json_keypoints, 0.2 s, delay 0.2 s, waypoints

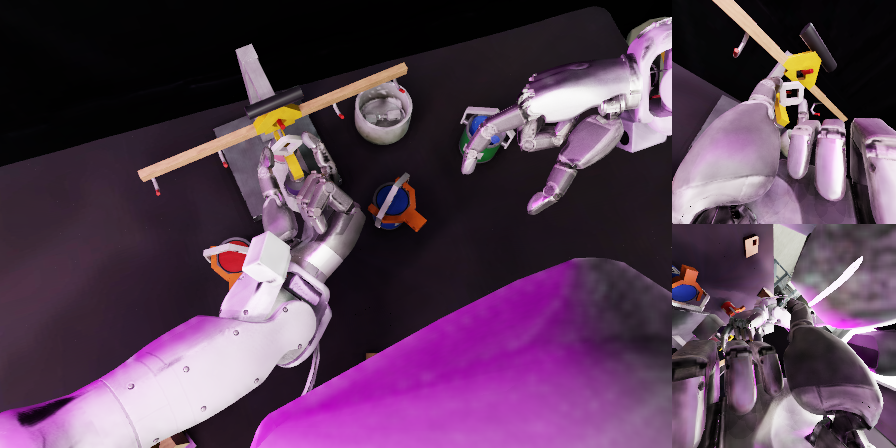R 357 -166 243, -48 60 -64, -82 -57 8, 68, tips -51 -60 196, -48 -144 201, -24 -81 96, -2 -80 90, 17 -88 80. L 504 50 187, 92 11 37, 13 -99 -1, 38, tips -45 73 188, -44 127 194, -24 86 93, -4 87 86, 15 92 76. Camera 187 88 795, 31 -10 -94, -31 -95 0
{"right": {"points": [414.7, -238.4, 319.4, 393.2, -141.4, 238.9, 320.9, -191.4, 246.3], "thumb": [-50.7, -60.0, 196.1], "index": [-48.2, -144.4, 200.9], "middle": [-23.5, -80.7, 96.0], "ring": [-1.9, -80.4, 89.5], "little": [16.9, -87.8, 80.3]}, "left": {"points": [393.2, 36.6, 143.6, 507.7, 21.7, 187.2, 500.3, 79.1, 187.8], "thumb": [-44.9, 73.2, 187.9], "index": [-44.1, 127.1, 193.9], "middle": [-24.2, 86.4, 93.0], "ring": [-4.4, 86.5, 86.1], "little": [14.6, 91.9, 75.9]}}

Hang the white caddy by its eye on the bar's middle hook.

{"right": {"points": [415.6, -237.5, 319.6, 393.5, -141.2, 238.7, 322.0, -190.5, 246.5], "thumb": [-50.8, -59.9, 196.1], "index": [-47.9, -143.7, 200.9]}, "left": {"points": [404.1, 37.4, 139.2, 518.7, 29.2, 180.6, 512.7, 74.2, 181.1], "thumb": [-44.9, 73.1, 188.0], "index": [-44.0, 127.1, 193.9]}}
